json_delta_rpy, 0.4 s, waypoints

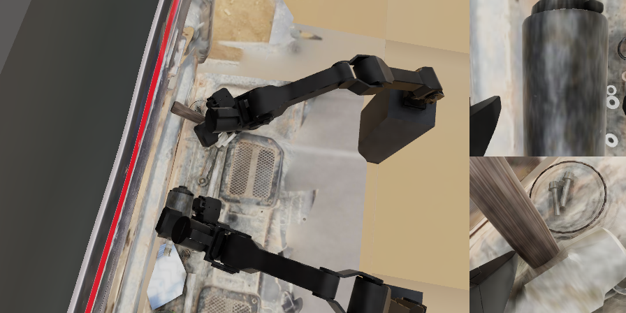R 558 -94 72, 55 -16 -82, -60 -75 -26, 70. L 578 192 109, 63 -27 -73, -76 -1 -65, 86. Camera 426 260 1036, 6 -27 -96, -98 -21 0

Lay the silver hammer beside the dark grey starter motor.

{"right": {"position": {"x": -3.0, "y": -1.2, "z": 8.6}, "rotation": {"roll": 0.0, "pitch": 0.4, "yaw": -0.1}, "grip": 0.58}, "left": {"position": {"x": -38.5, "y": -26.4, "z": 37.9}, "rotation": {"roll": -9.8, "pitch": 3.2, "yaw": 11.1}, "grip": 0.94}}
